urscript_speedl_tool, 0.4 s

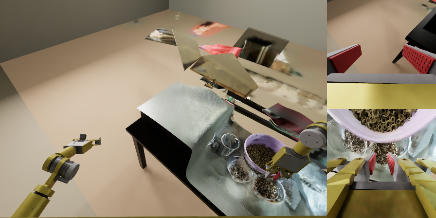R 532 788 277, -6 99 -11, 91 1 -41, 26. L -425 801 501, -1 68 73, 100 2 1, 83. Base. Camera 927, 0 73 68, 100 0 0

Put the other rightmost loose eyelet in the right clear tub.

speedl(in_tool([0.039, 0.002, -0.077, 0.00, 0.03, 0.04]), a=5) # right
rq_move(168) # right
speedl(in_tool([0.000, 0.000, 0.000, 0.00, 0.00, 0.00]), a=5) # left
rq_move(0) # left
set_base([0.000, 0.000, 0.010])
